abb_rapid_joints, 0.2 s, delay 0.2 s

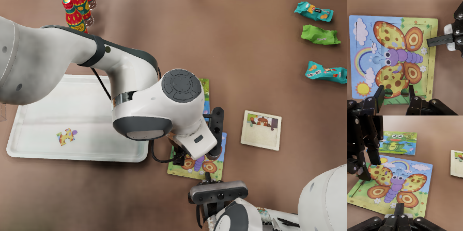R joints 72 24 9 -140 -95 129 157, 216 -85 20, 76 11 -64, 14 -99 -1, 0. L joints -32 35 -31 -113 29 141 15, 288 -13 40, 0 -1 -100, -100 10 0, 40. Camera 8 -14 861, 42 3 -91, 4 -100 -1
T_ROB_R: MoveAbsJ [71.7,23.9,9.1,-140.1,-94.7,128.5,156.9], vmax, fine, tool0;
T_ROB_R: g_MoveTo 0.0;
T_ROB_L: MoveAbsJ [-32.1,35.0,-31.2,-113.3,28.8,141.3,14.9], vmax, fine, tool0;
T_ROB_L: g_MoveTo 40.4;

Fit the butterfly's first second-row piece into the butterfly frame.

T_ROB_R: MoveAbsJ [72.0,26.6,9.1,-139.3,-94.7,128.1,158.5], vmax, fine, tool0;
T_ROB_L: MoveAbsJ [-31.7,37.9,-31.2,-111.4,30.7,141.2,17.2], vmax, fine, tool0;
T_ROB_L: g_MoveTo 0.3;
